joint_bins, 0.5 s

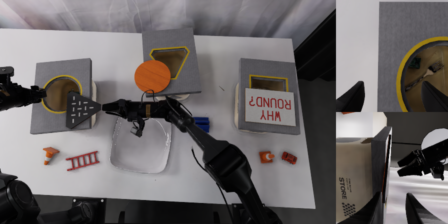R joints 33 139 -103 -68 -56 -38, 353 223 176, -1 100 -4, -3 4 100, 28. L joints 30 99 -82 -18 52 33, 394 483 203, 50 7 -87, 13 -99 0, 65. Camera 148 3 859, 29 2 -96, 4 -100 -1

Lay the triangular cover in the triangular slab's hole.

128 128 128 128 128 128 74 128 128 128 128 128 128 168
